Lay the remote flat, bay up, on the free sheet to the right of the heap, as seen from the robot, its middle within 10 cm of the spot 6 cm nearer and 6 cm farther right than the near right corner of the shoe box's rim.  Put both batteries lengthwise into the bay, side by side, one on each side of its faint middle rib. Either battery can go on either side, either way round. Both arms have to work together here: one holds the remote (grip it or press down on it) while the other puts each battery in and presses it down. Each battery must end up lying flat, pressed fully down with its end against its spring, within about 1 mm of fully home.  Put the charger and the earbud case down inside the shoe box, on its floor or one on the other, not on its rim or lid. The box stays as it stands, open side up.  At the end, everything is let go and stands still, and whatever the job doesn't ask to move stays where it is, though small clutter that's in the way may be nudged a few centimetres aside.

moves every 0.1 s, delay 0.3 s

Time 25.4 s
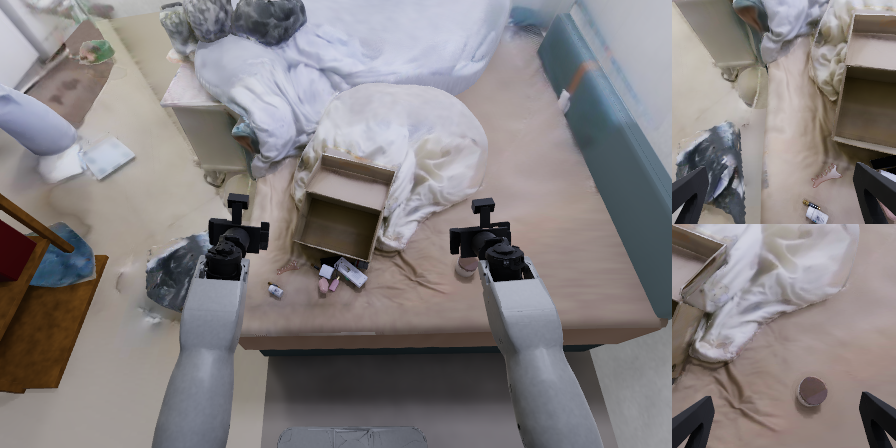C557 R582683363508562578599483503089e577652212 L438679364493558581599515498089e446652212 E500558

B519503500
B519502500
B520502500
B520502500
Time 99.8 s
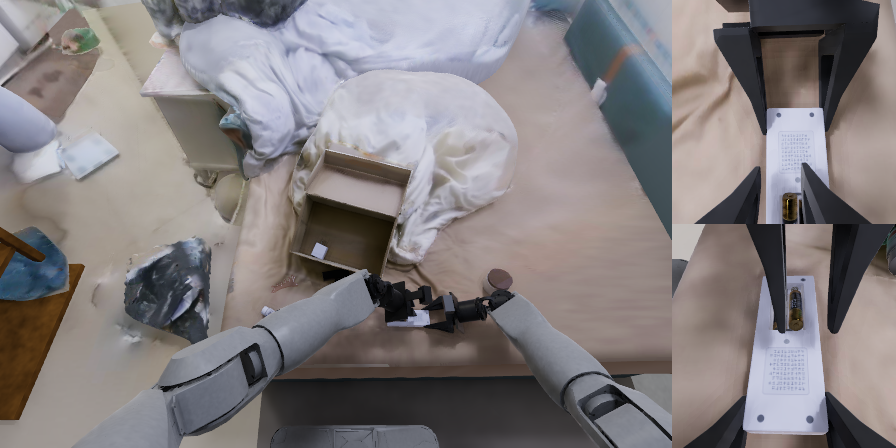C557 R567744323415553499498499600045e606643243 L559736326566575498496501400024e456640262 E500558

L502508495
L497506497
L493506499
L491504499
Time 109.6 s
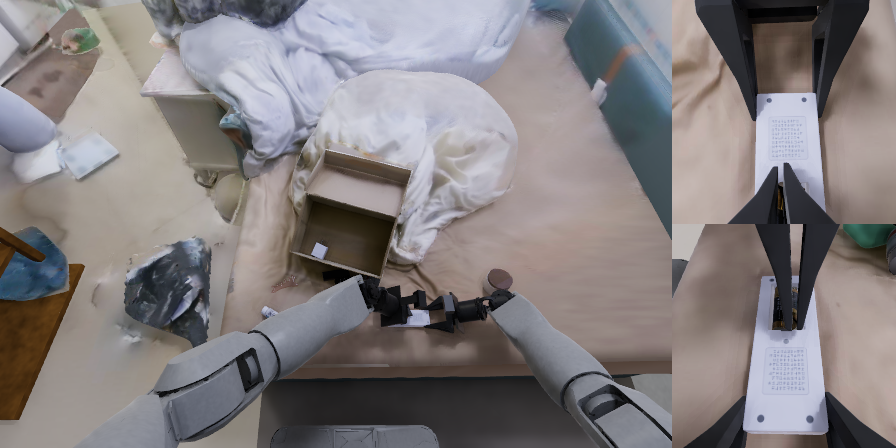C557 R567744324415553499498499600045e606642243 L557738325568574499497502400003e455641260 E500558

L497515501
L493515501500499503500
L492514501500498504500
L491506500501498504500
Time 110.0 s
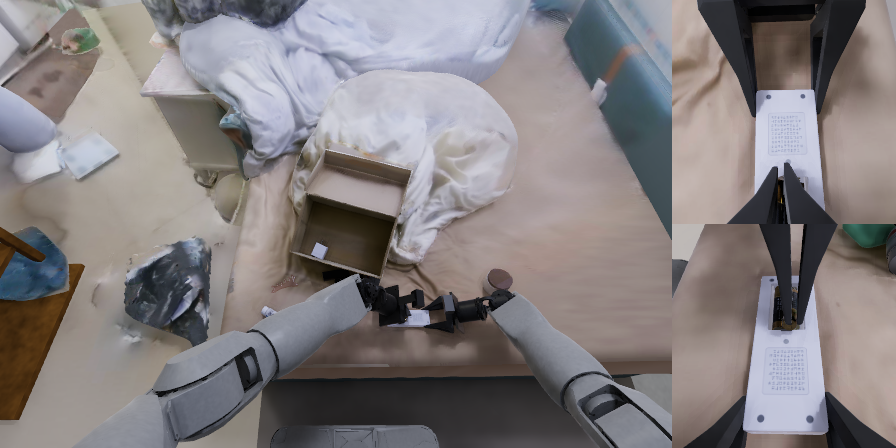C557 R567744324415553499499500600045e606642243 L556738325569572497496500400004e455640260 E500558

L489499500501498504500
L487494499501499503500
L485490499
L481491502
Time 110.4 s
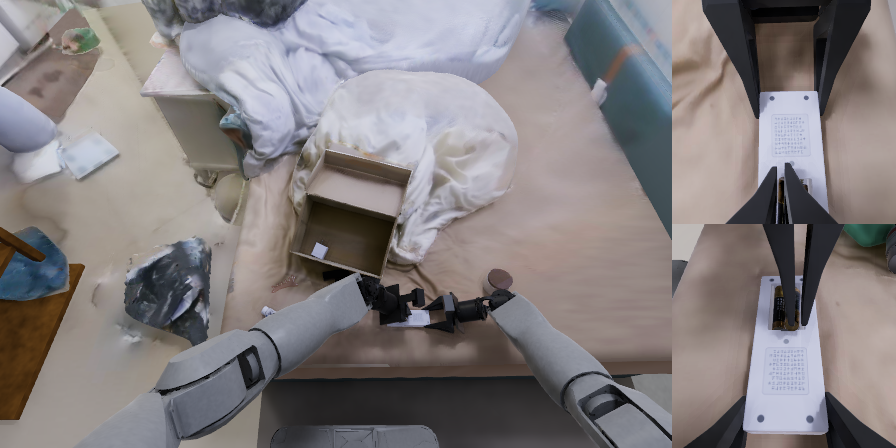C557 R567744324415553499498499600045e606642243 L557738325568573498496501400004e455640261 E500558

L480492502
L487496501
L494500500
L498502500
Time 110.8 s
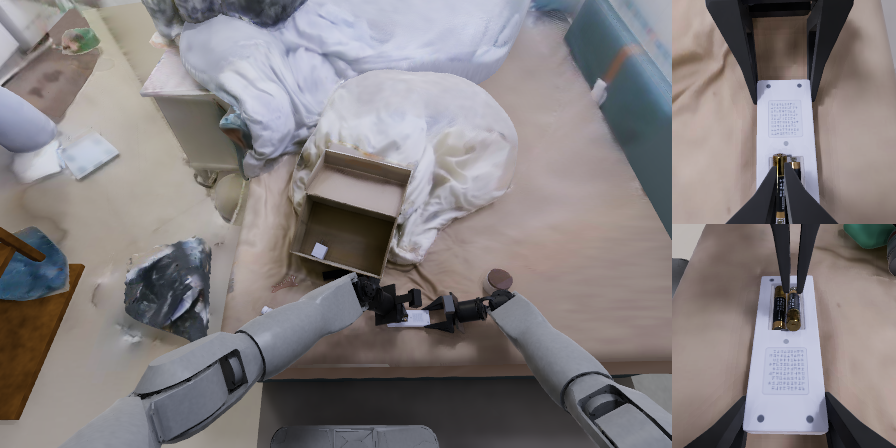C557 R567744323415553499498499600045e606642243 L552735324567574498496501400004e448640260 E500558

L499502500
hold
hold
hold
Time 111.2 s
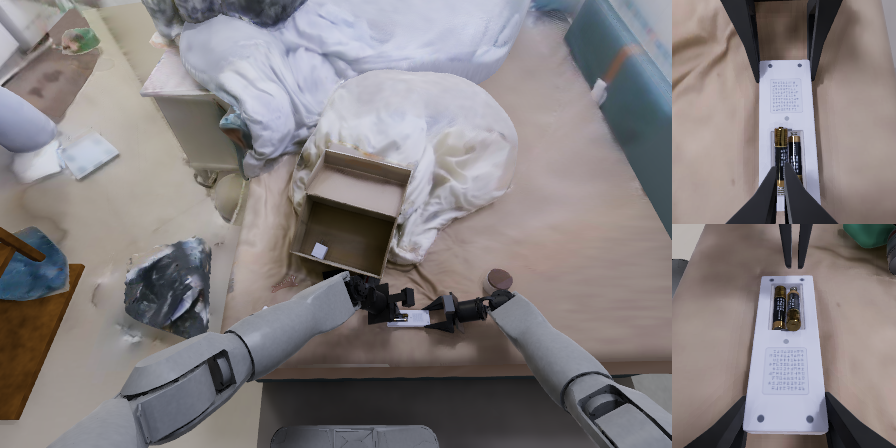C557 R567744323415553499498499600045e606642243 L548734325566575499496501400004e445639259 E500558

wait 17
L499502500
L510503500
L522503499
L531503499
L535502499
L523501501
L512505502
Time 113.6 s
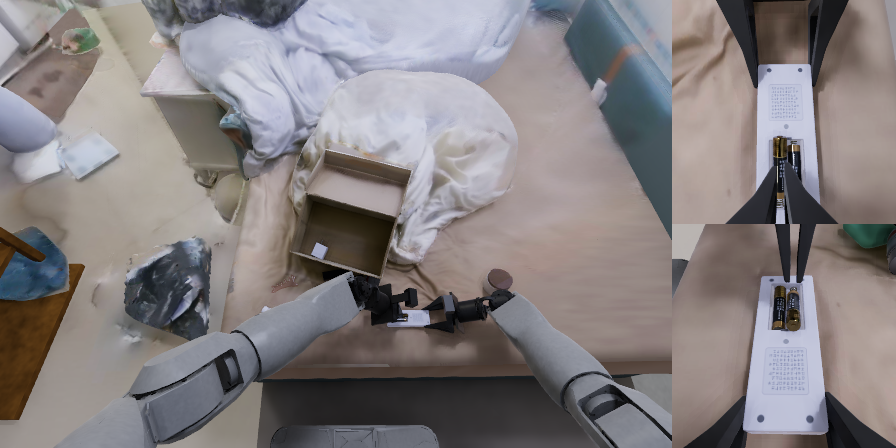C557 R567744323415553499498499600045e606642243 L552735324565576498497500400004e448640260 E500558

L507510502
L500514503
L500513502
L499510502
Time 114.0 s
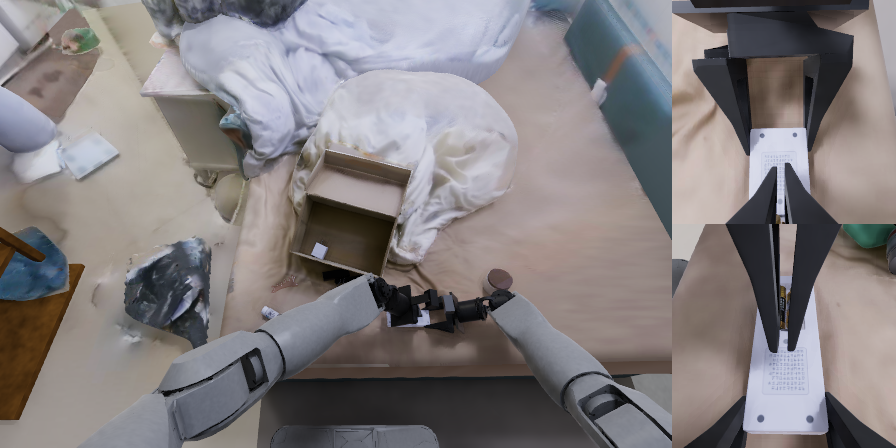C557 R567744323415553499498499600045e606642243 L563735323567574497497500400004e457641260 E500558

L498509502
L496507500
L493506501
L492505501
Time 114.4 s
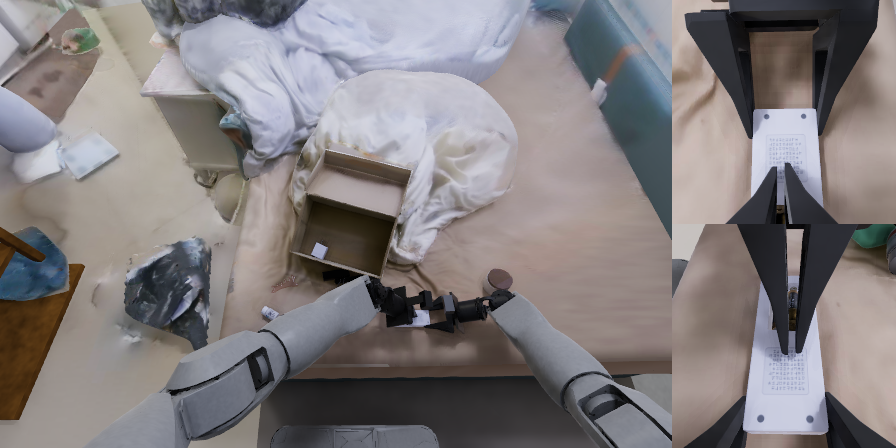C557 R567744323415553499498499600045e606642243 L561739324567574498497500400004e459641261 E500558

L493504501
L493504501
L491505501
L490505501
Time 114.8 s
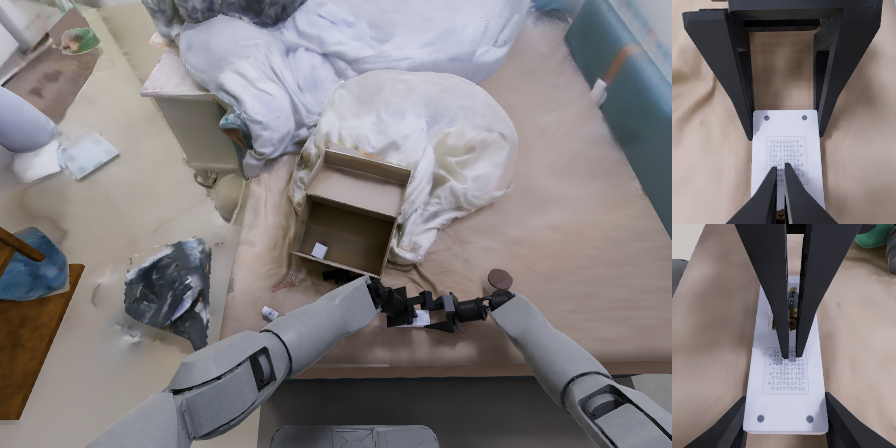C557 R567744323415553499498499600045e606642243 L561740324567574498497500400004e460641261 E500558

L489506500
L491506500
L493505500
L494505500
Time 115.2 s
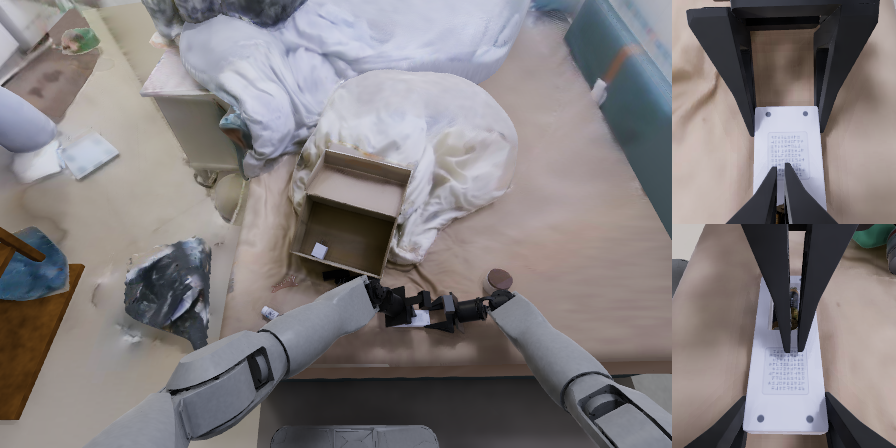C557 R567744323415553499498499600045e606642243 L560740325568574498497501400004e459641261 E500558

L494505500
L494506500
L494505500
L494505500
L495505499
L496505499
L498504499
L498503500
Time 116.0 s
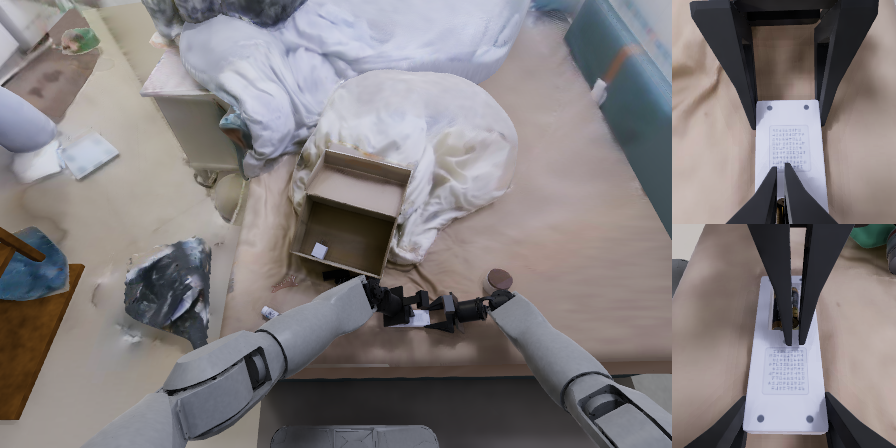C557 R567744323415553499498499600045e606642243 L559740325568573499497501400004e458641260 E500558

L498503500
L499503500
L499503500
L498503500
L499503500
L499503500
L499502500
L499502500
L499503500
L499502500
L499502500
L499502500
L499502500
L499502500
L499503500499500495500
L499503500499500489500
L498504500499499486500
L499504499499498487500
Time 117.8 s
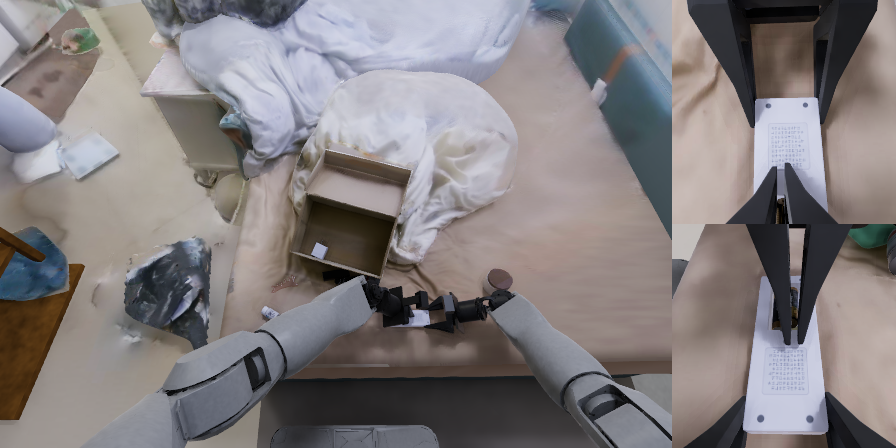C557 R567744323415553499498499600045e606643243 L559740325569573498496501400004e458641260 E500558

L500505499498498488500
L499505499498499487500
L497506498499499493500
L495507498
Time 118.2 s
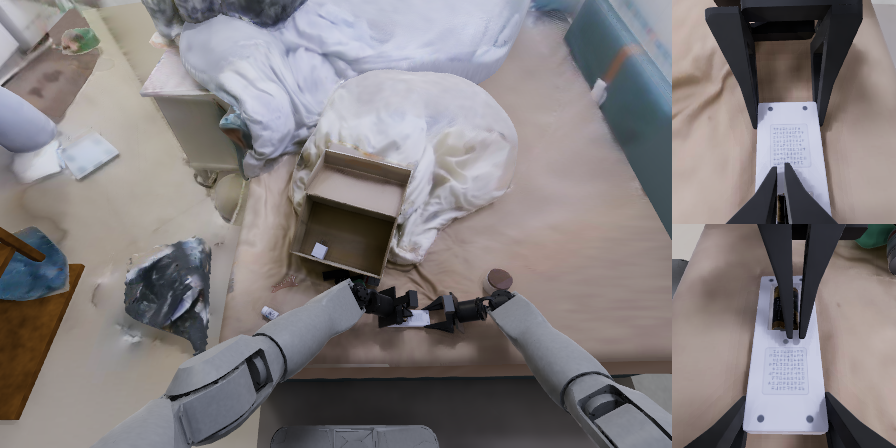C557 R567744323415553499498499600045e606643243 L558739325581559497496501400004e460641259 E500558

L493507498
L491507497
L488507497
L487508497
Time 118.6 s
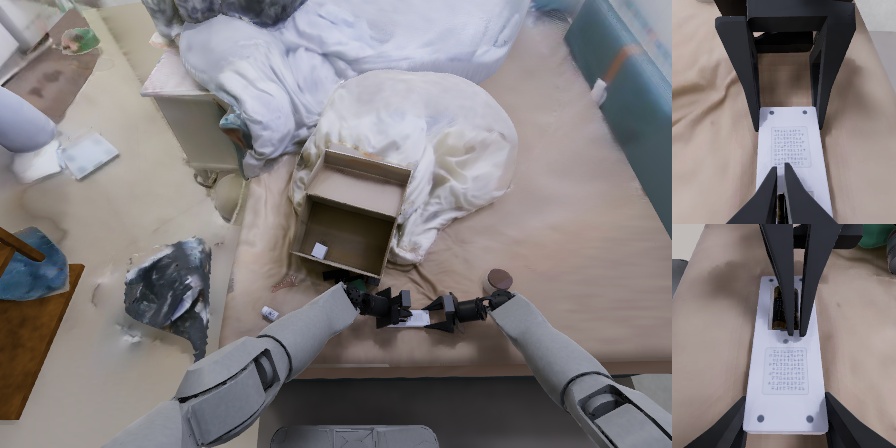C557 R567744323415553499498499600045e606643243 L558739325586551497497500400004e463642259 E500558

L490508497
L494506498
L495496499
L495487499
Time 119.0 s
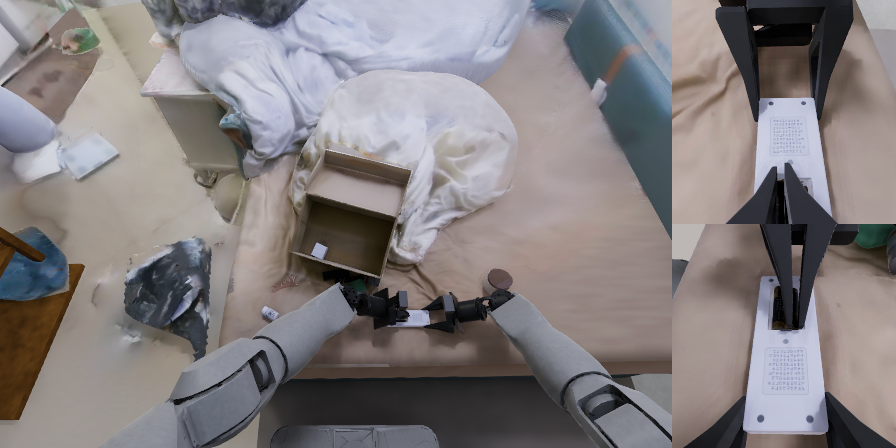C557 R567744323415553499498499600045e606643243 L556740325586551498497501400004e460642258 E500558

L492483500500500506500
L495480502501500511500
L501477504502501514500
L502477506502501515500
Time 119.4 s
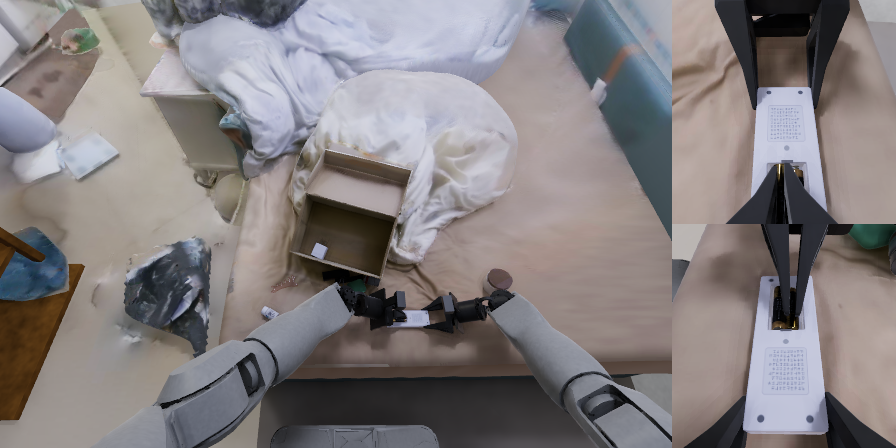C557 R567744323415553499498499600045e606643243 L552740324583556498498499400004e455642257 E500558

L509480508502500507500
L514483508e502501502
L513490504501500496500
L513494497500501497500
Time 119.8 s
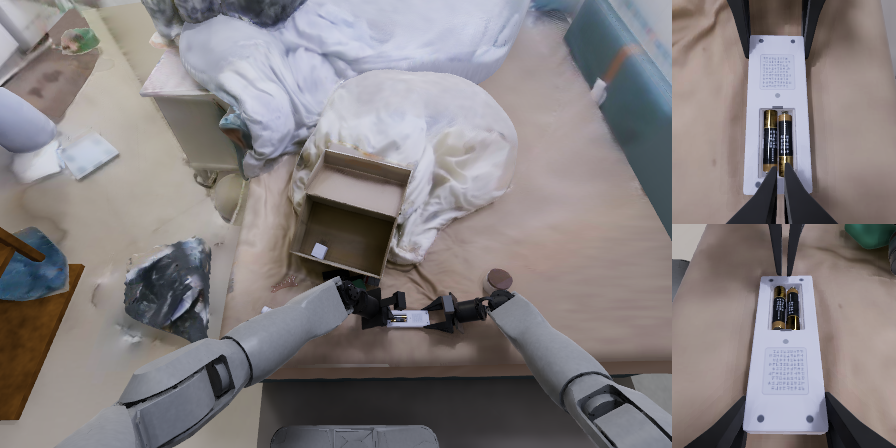C557 R567744323415553499498499600045e606643243 L544738323566575497498498400004e444640257 E500558

L513493498500501497500
L513491500500501496500
L509494501
L507496500
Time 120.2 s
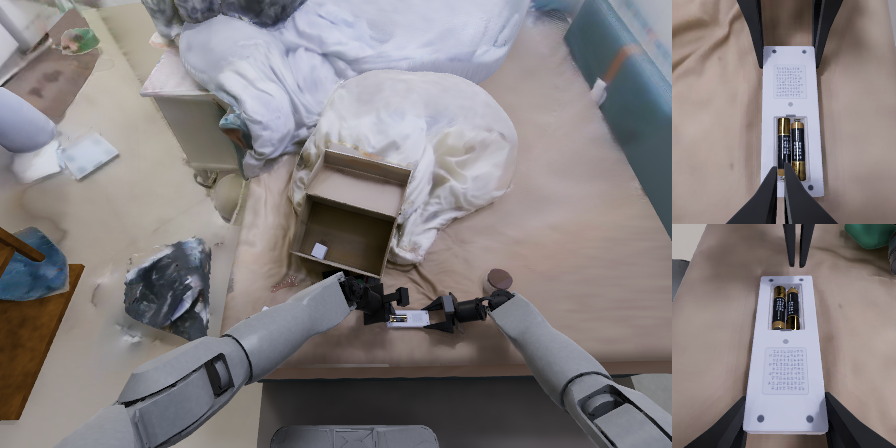C557 R567744323415553499498499600045e606643243 L545736325566575499499499400004e444640258 E500558

L505498500
L502499501
hold
hold
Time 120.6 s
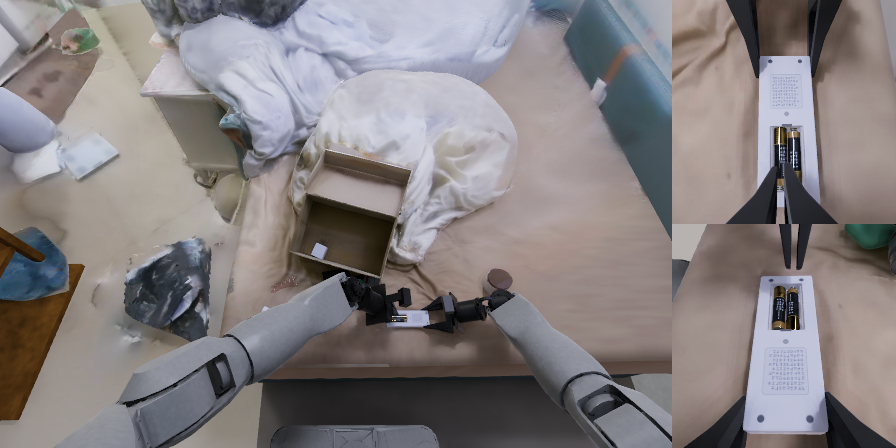C557 R567744323415553499498499600045e606643243 L547735324567574498498499400004e444640258 E500558

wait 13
L506506498
L512510497
L516512497
L517512497
L511512497
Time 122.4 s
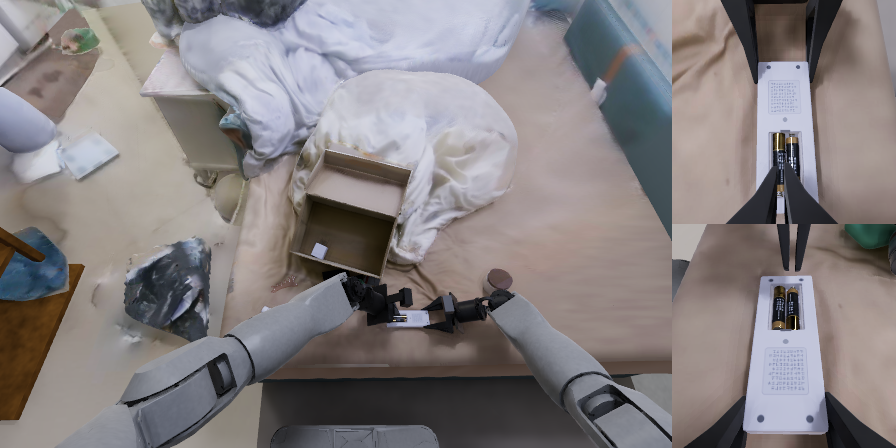C557 R567744323415553499498499600045e606643243 L548735324568573498498499400004e446640258 E500558

L504512499
L501512500
L500513500
L500513500
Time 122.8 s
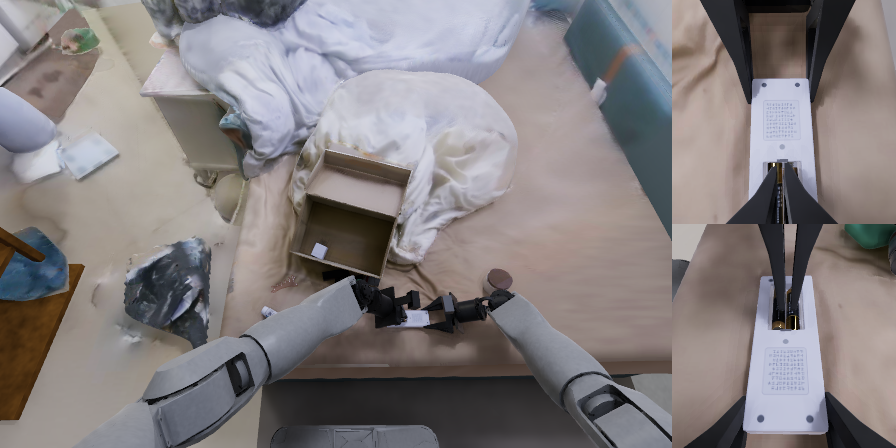C557 R567744323415553499498499600045e606643243 L554738323569573497498499400004e452641258 E500558

L500512500
L498511501
L498510501501498502500
L496502500501498503500
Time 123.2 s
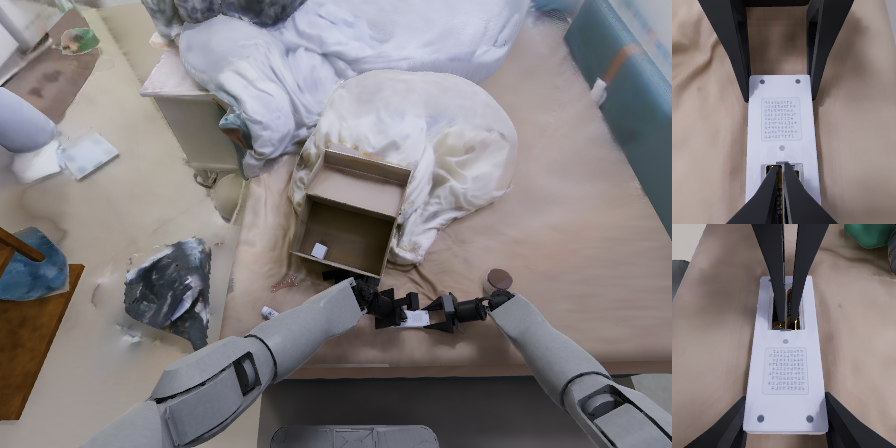C557 R567744323415553499498500600045e606643243 L554741324570571497497499400004e454641258 E500558

L495494499501499503500
L491490499
L488486500
L479490501
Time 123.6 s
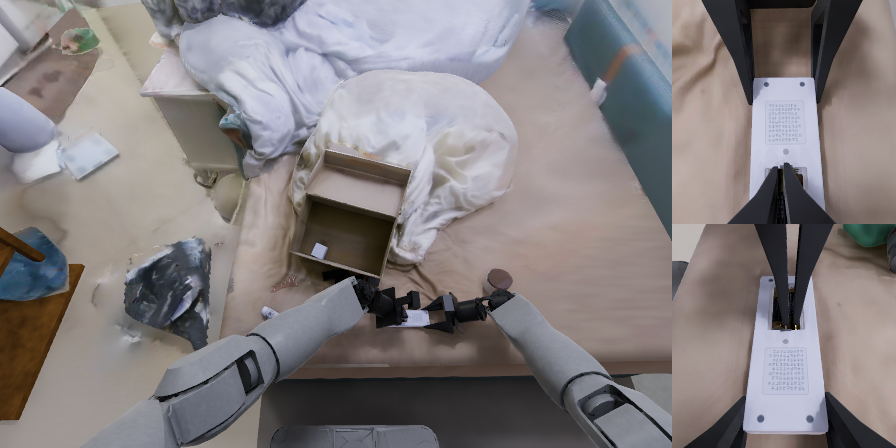C557 R567744323415553499499500600045e606643243 L555740324569572498497499400003e454641259 E500558

L475492501
L482497501
L491502499
L498504498
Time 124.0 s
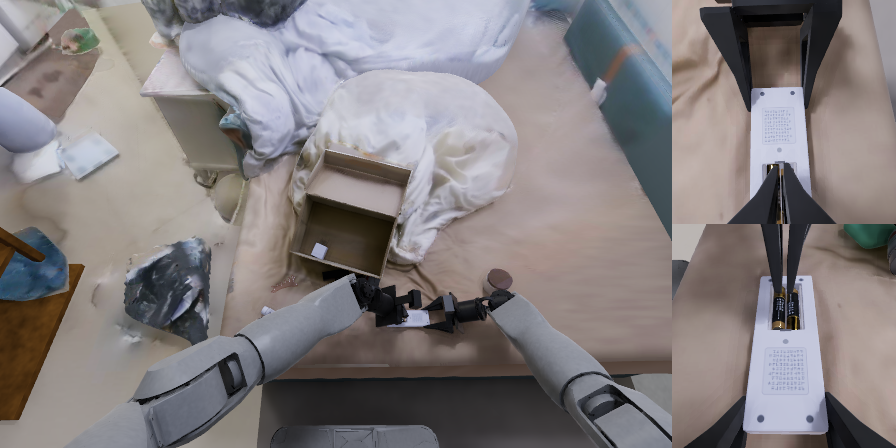C557 R567744323415553499498499600045e606643243 L552734323569573497496500400003e448641258 E500558

L501503498
L502502498
L500502500
L499503500
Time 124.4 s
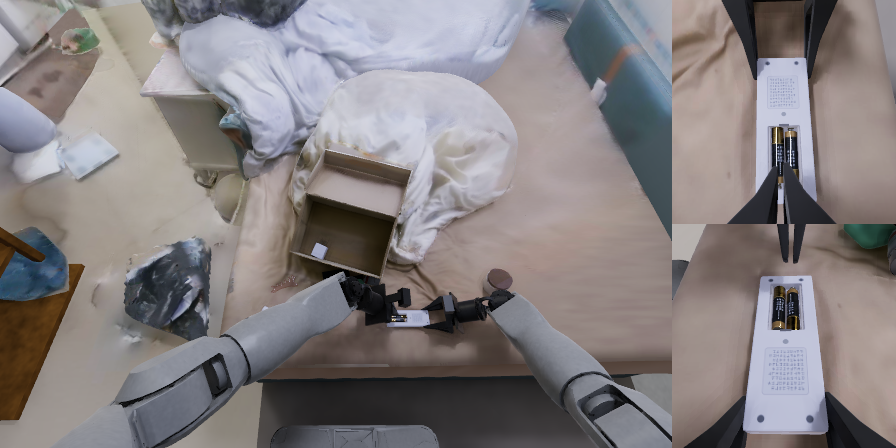C557 R567744323415553499498499600045e606643243 L546734324567574498497500400003e443640257 E500558

L499503500
L499502500
hold
L499502500
L499502500
L499502500
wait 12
R500500500 L493500503501496499508
R500498500 L486498506501493498508
R501499500500500500521 L475496507502489497516
R501500500500500501521 L461498510502486498512
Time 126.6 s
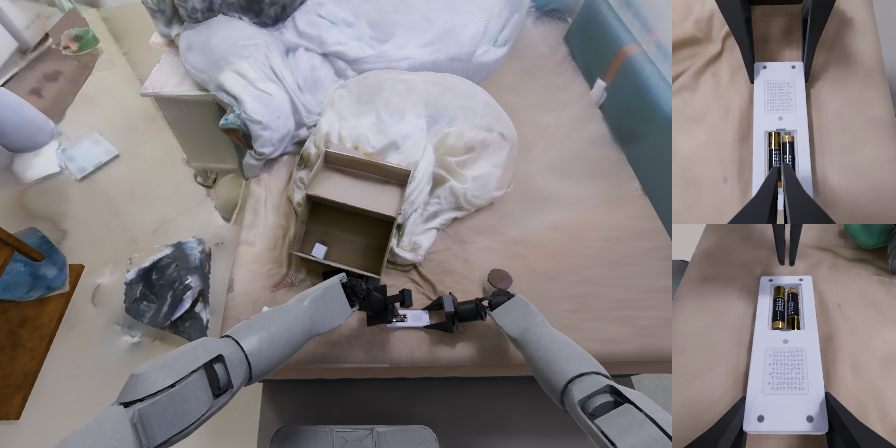C557 R567744323415553499498499600045e606643243 L547734324568573498498500400005e443640257 E500558

R502500501500501501516 L455500511502484498518
L457502510502485498512
R502494500 L464503509502486498516
R504489500 L469503510502486497511
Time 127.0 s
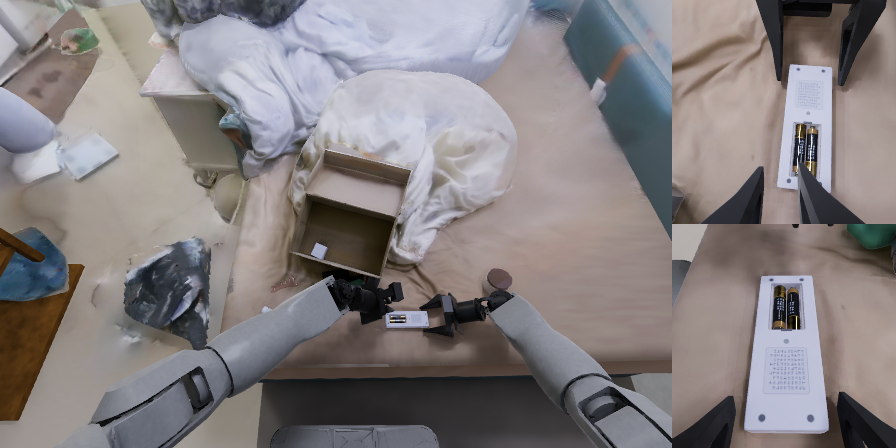C558 R560746318415553499499500600063e600645237 L534732324571570511513503401023e429643248 E500558

R508481500 L471504513502487497514
R511475500 L474505512502488497509
R517472499 L474506513502488497513
R523471499 L473506514502487497509
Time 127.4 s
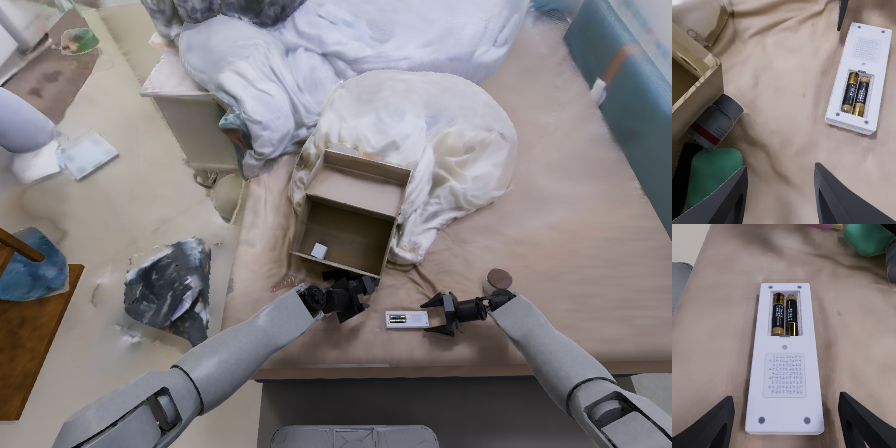C558 R561743318415553500499499600064e602644235 L517733330568568528534506406042e421643240 E500558

R529472498 L484510509501492498507e506507490
R531472498 L495513506501496499500e511507496
R526478498 L503512503
R520484499 L510506501
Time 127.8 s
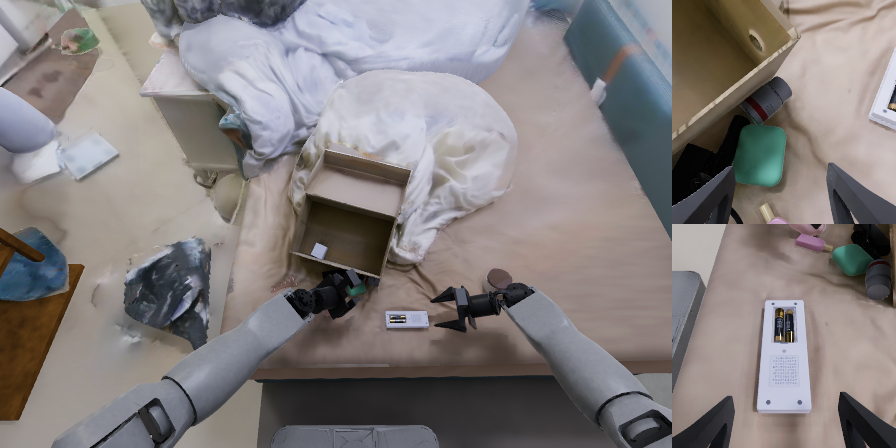C558 R566731319415553500499499600064e611642228 L509733336565563541549506413057e420644236 E500558

R509492499 L510500502
R502498499 L504499504
L501499504
L500500503
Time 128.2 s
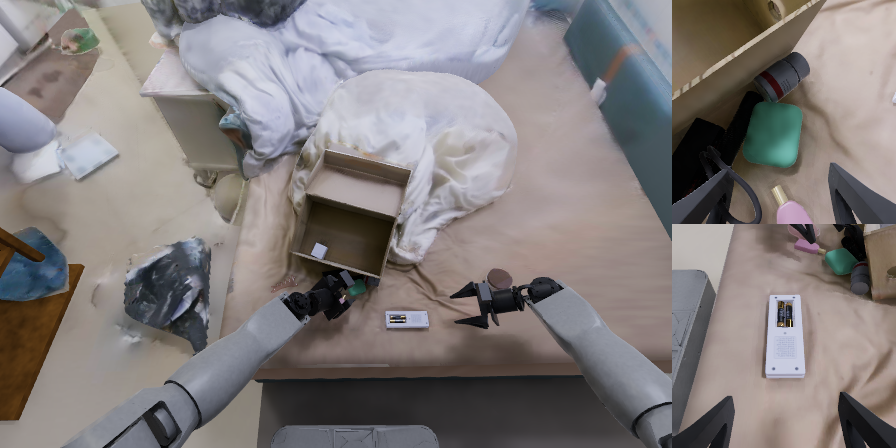C558 R577723318416554500500499600064e619639225 L507737336564564543552506415058e422645235 E500558

R498500500 L500500502
L500500502
L501500502
hold
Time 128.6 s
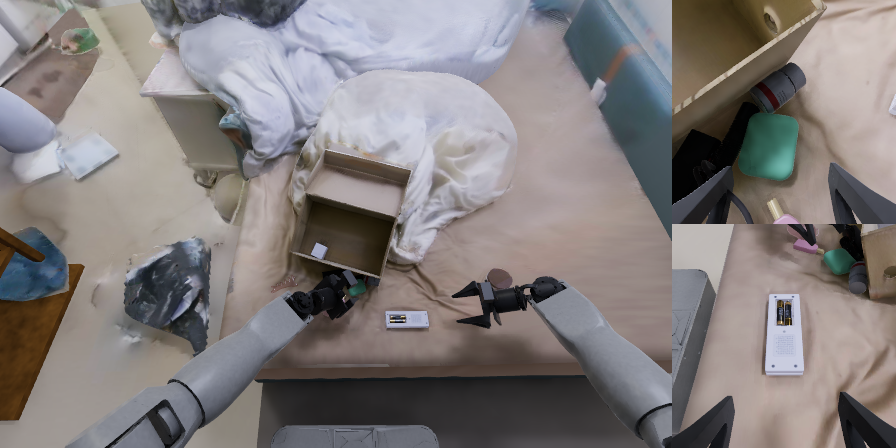C558 R577723318416554501500499600064e620639224 L509737337564563543552506415058e423646235 E500558

hold
hold
hold
L500502499
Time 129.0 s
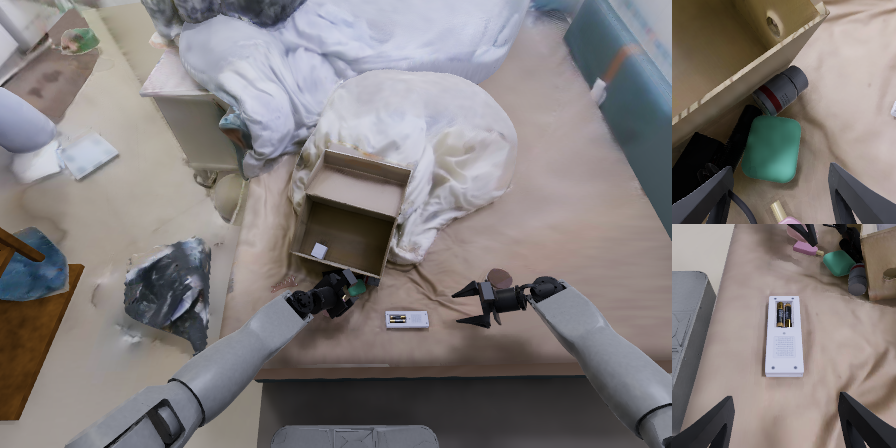C558 R577722318416554501500499600064e620639224 L509736337565562544552506415058e423646235 E500558

L500502499
hold
R500502499
R500502499
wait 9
L503508505501500499500
L506513509
L504512509
L509506508501501499500
L510505508
L506508507
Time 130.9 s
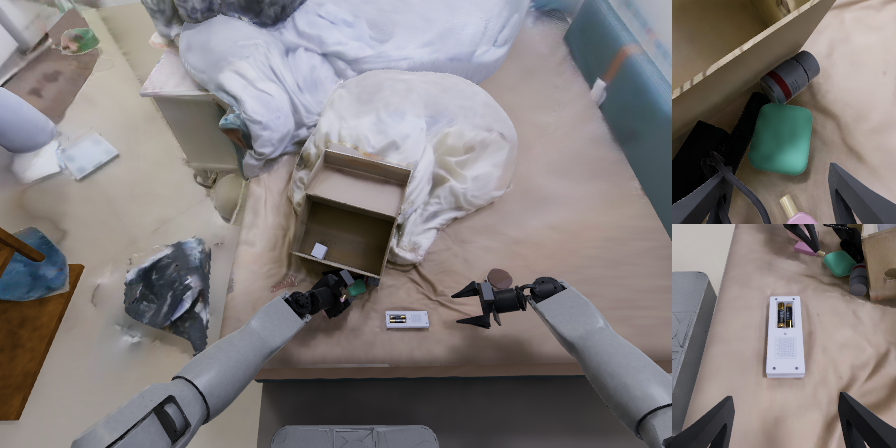C558 R577722318416554500500499600064e620639224 L507740339564563545552507415058e425646237 E500558

L505508504
L506506502
L506506502
L505507500
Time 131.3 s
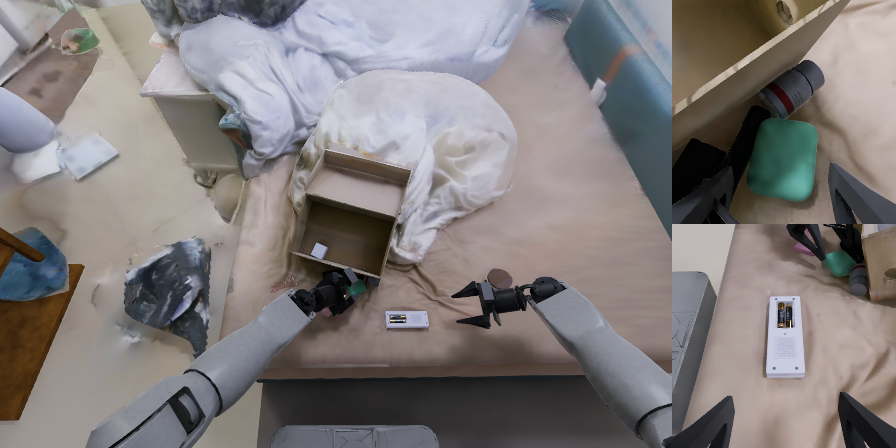C558 R577722318416554500500499600064e620639224 L510742341565561545552507415058e430646239 E500558

L503509498
L501509496
L499508497
L499508496
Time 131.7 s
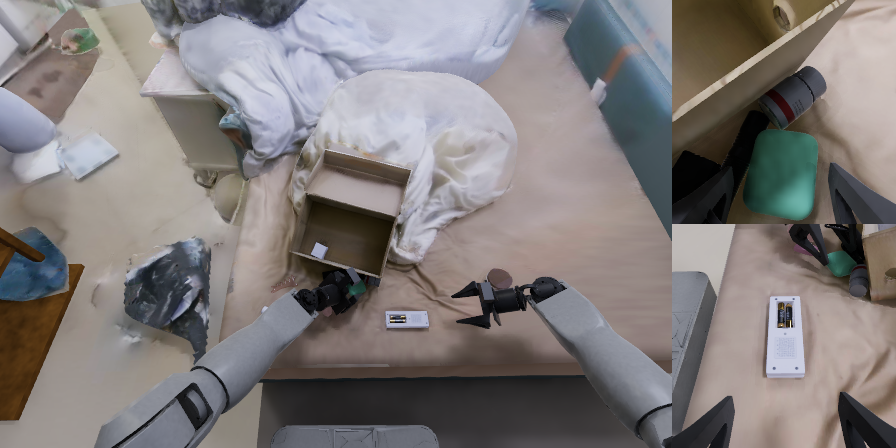C558 R577722318416554500500499600064e620639224 L513742343566559545551508415058e432647241 E500558

L498507497
L498507496
L498507496
L499507496
L498508496
L498507496
L498507496
L498508496
L498507496
L499507496
L498507496
L498508496
L498508496
L498507496
L498507496
L498507496
L498507496
L498507496
L498507496
L498508496
L498508496
L498507496
L498507496
L500505494
L501502492
L502503489
L504504490
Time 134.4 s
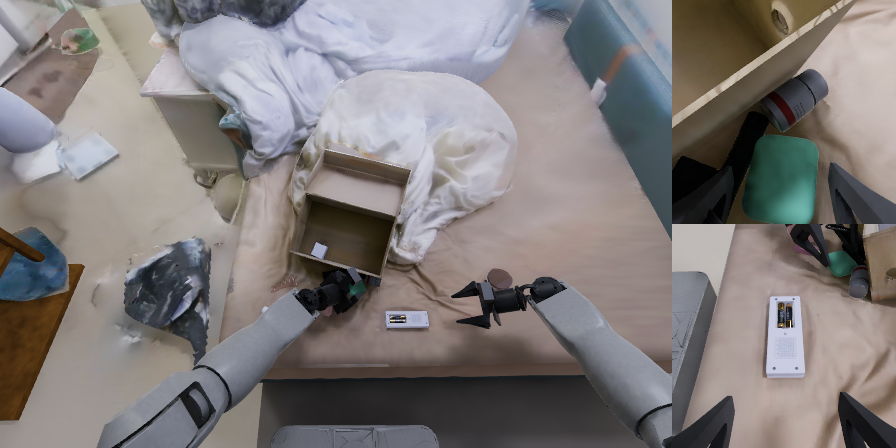C558 R577722318416554500500499600064e620639224 L513742343567559546551508415058e433647241 E500558

L502505493
L502506494
L502508492
L502508491
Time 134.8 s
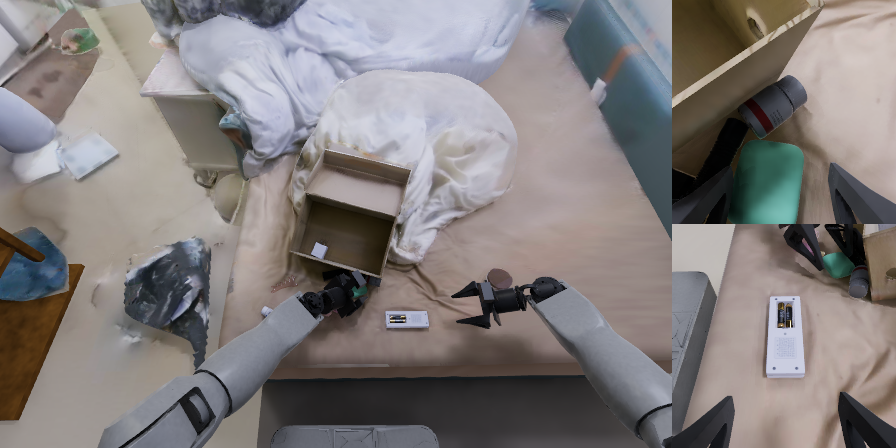C558 R577722318416554500500499600064e620639224 L516742340567559545551507414058e433647239 E500558

L501508492
L500507493
L500507493
L499508493
